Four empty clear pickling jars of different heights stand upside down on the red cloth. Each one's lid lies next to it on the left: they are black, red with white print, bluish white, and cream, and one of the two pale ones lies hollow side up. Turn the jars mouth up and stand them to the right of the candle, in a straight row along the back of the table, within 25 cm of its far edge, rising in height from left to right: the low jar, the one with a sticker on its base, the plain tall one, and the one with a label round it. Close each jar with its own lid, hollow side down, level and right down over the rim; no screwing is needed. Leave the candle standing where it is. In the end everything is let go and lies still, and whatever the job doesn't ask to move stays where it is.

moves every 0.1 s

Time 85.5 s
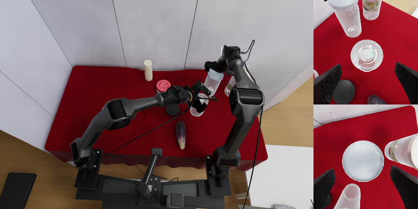C559 R579694419506595532598501478099 L549699378552577537560499420099

R498465490503511499500 L511506511
R498473491503509498500 L507505509
R499485494501505498500 L503503506
R500492496 L501501503
R500497497
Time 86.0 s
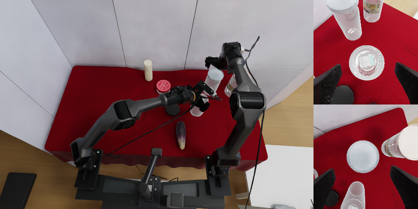C559 R578684417510593535595501468099 L553701381551577539561499421099

R500498498
R500498498
R500498498
R500498498
R500498499
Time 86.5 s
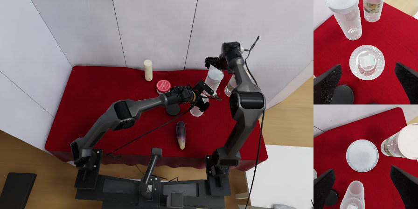C559 R578684416511593534595500468099 L553701381551577539561499421099

hold
hold
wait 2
L502507501
L504514503
L507523505
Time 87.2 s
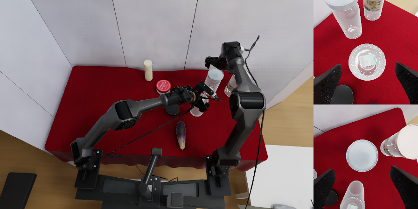C559 R578684416512593534595500468099 L553703381550578538561500421099

L509528508501499500500
L510526509
L510523509
L509516508
L508511507
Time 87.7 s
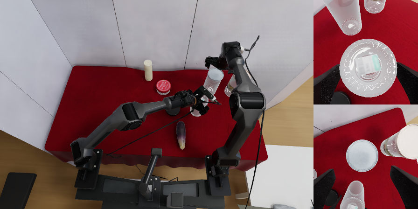C559 R578684416512593534595500468099 L556715383548579538561501421099

L506505505
L505500503
L504497502
L503496502
L503497502
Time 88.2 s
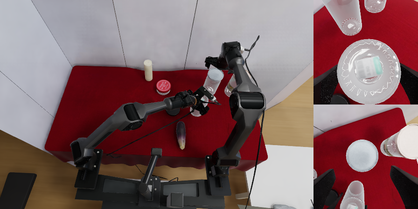C559 R578684416512593534595500468099 L556717384549578539562501421099

L503497501
L502497501
hold
hold
hold
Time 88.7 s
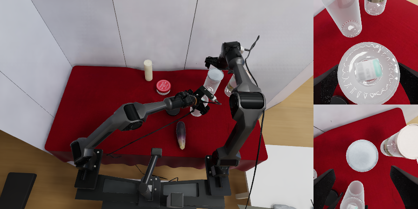C559 R578684416512593534595500468099 L557716384550577539562500421099

hold
L500500500500500500470
L500500500500501500470
L500500500500500500483
L500500499500501500489
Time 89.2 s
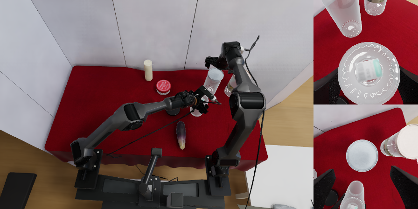C559 R578684416512593534595500468099 L557716384550577539562500421082

L500500499500500500489
L500500499500500500489
R502500497500502505500 L500492499
R503499495499505509500 L499484500
R502497490498509516500 L496476501494497495490
R501498486497511521500 L493468503488495490490
R499494482499515527500 L487461507482492485490
R497493479500518531500 L482459510478490483490
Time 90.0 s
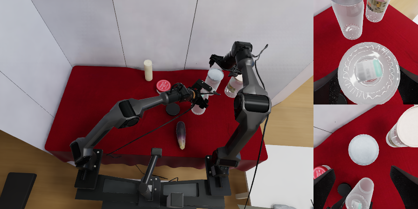C559 R579681412494594534586522454099 L555707386556576533566483426082

R492492476500520533500 L478459510475489481490
R489490477501522534500 L476458510474489480490
R484487479501523534500 L474458509474489480490
R481484481502524534500 L473457509474490479490
R475481482501522535500 L471457509475490478490
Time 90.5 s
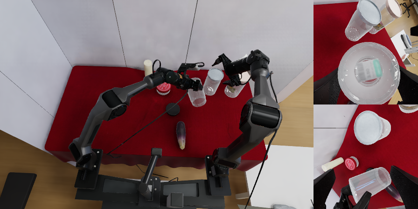C559 R574676402468585541556552436099 L546692393569569520568447449082

R471478482500521536500 L470457509475490478490
R467476484498518538500 L468456510476490477490
R464475485497516539500 L467456510477490476490
R460475486496512540500 L466457510478489475490
R456474485495508540500 L465457511479489475490
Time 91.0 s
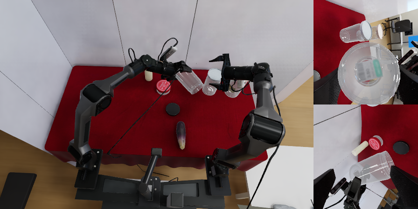C559 R560666396442562553508569428099 L531675401585551515553416485082

R456475487495505540500 L464459511479489475490
R457475489495504540500 L465461509480490475490
R463479493495503536500 L469467506482492477490
R467482496496502531500 L474471504484494479490
R473490501498501521500 L482478501488496483490
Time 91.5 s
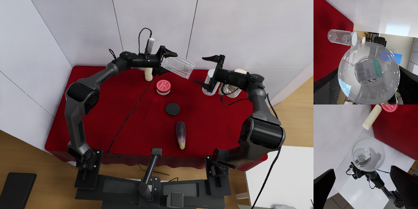C559 R545657393423531556470560425099 L516663408593529523525405518082

R476496506499501512500 L488482499490498487490
R485500506499501506500 L495486495495501491490
R494504506499501503500 L500489493497502494490
R500506504 L502491492499503496490
R500506504 L503493492500503497490
